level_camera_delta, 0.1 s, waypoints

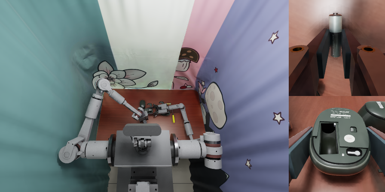R 19 1322 510, -92 40 0, 0 0 100, 57. L -20 1326 411, 7 100 2, -93 7 -36, 13. Camera 1346, -1 89 46, 100 1 0

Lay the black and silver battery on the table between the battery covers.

R500501501501500500459 L500480500500501499487
